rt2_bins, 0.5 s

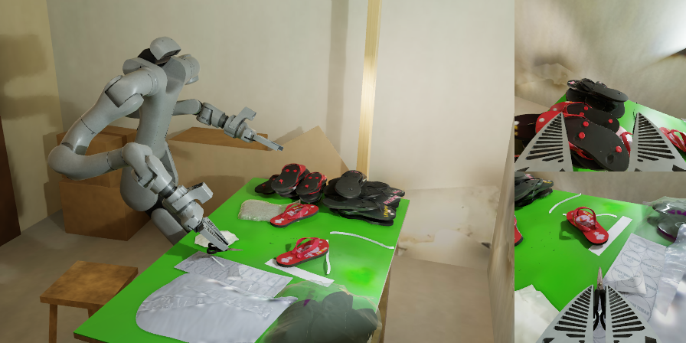R 359 -315 71, 63 21 -75, 32 -95 0, 18. L 355 264 222, 93 1 -36, 13 -94 31, 119. Camera 965 -1667 859, -32 88 -34, 94 34 0

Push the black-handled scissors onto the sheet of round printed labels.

0 127 103 98 129 127 102 255 128 128 128 128 128 128 3
